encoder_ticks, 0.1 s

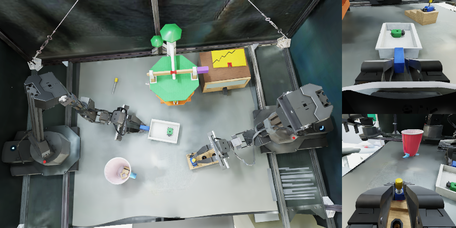R joints 14 14 68 0 -67 -1, -98 -102 73, -25 93 -28, 97 26 0, 11. L joints 34 30 59 50 -71 -1, 63 101 16, -27 -91 -32, -96 28 1, 16. Camera -184 -12 1019, 28 -1 -96, -9 -100 -1
2207,2208,2826,2050,1287,2038,11,2440,2389,2721,2622,1241,2038,16

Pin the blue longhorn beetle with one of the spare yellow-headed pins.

2206,2209,2826,2049,1287,2038,28,2440,2389,2721,2622,1241,2038,0
